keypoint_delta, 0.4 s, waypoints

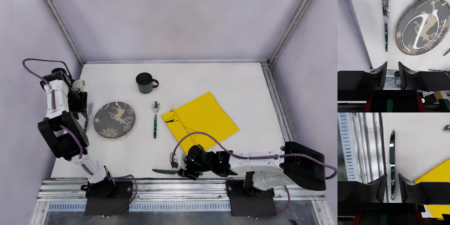R 44 925 242, -70 71 6, 7 -1 100, 37. L -417 814 469, -1 99 15, 100 -1 9, 36. Camera 956, -2 86 51, 100 2 0

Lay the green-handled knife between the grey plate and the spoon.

R501515499498500507499500498 L500500500505500500496500499
